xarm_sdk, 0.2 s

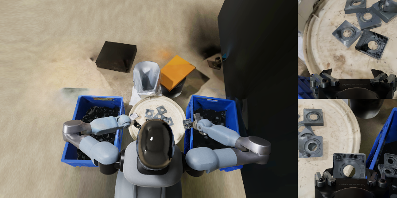R 392 -317 111, 38 15 -91, 31 -95 -3, 76. L 422 117 69, 38 -27 -88, -81 -56 -18, 96. Camera -129 30 1471, 48 0 -87, 3 -100 2
right.set_servo_cartesian([392.2, -317.3, 111.5, -178.1, -24.0, 17.6])
right.set_gripper_position(625)
left.set_servo_cartesian([422.2, 117.3, 69.1, -168.7, -25.9, -60.2])
left.set_gripper_position(791)

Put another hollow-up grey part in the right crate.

right.set_servo_cartesian([388.6, -344.9, 103.4, -178.5, -25.0, 18.7])
right.set_gripper_position(285)
left.set_servo_cartesian([422.9, 79.3, 70.5, -167.9, -25.7, -63.1])
left.set_gripper_position(794)
